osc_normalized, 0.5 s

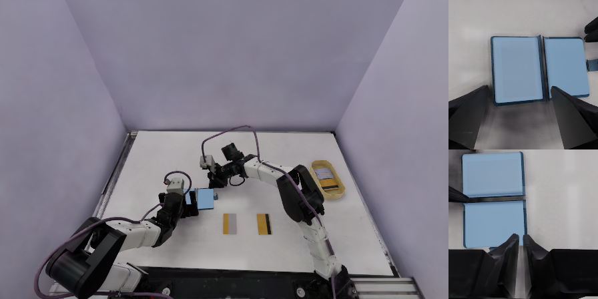R 394 88 43, -1 81 -59, 100 0 -1, 5. L 311 193 29, 84 -9 -54, -2 -99 14, 90. Camera -121 20 857, 66 1 -75, 0 -100 -1

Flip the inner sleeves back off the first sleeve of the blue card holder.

[-0.006, 0.000, 0.001, 0.001, -0.007, 0.004, 0.91, 0.000, -0.002, -0.002, 0.000, 0.000, -0.007, -0.98]
